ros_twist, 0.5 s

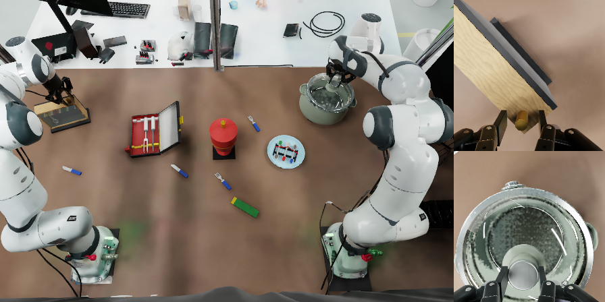R 687 -556 212, 0 -1 -100, -53 -85 1, 40. L 637 728 171, 0 0 -100, 92 -38 0, 42. Camera -150 -28 1208, 44 -1 -90, -1 -100 0

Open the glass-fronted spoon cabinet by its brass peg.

right_twist: {linear: {x: 0.000, y: 0.000, z: -0.007}, angular: {x: 0.00, y: 0.00, z: 0.00}}
right_gripper: {position: 0.000}
left_twist: {linear: {x: 0.000, y: 0.000, z: 0.000}, angular: {x: 0.00, y: 0.00, z: 0.00}}
left_gripper: {position: 0.002}
